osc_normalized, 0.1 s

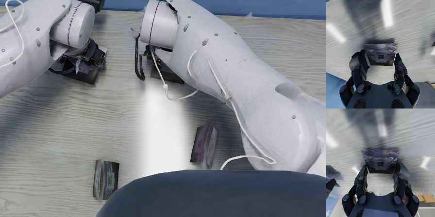R 460 27 9, 1 0 -100, -18 -98 0, 75. L 458 217 33, 1 1 -100, -26 -96 -1, 74. Camera 184 30 1030, 17 1 -99, 5 -100 0

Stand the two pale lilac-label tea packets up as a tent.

[-0.006, -0.006, 0.010, 0.000, 0.000, 0.000, -0.07, -0.001, -0.032, 0.017, -0.025, -0.025, -0.038, -0.05]
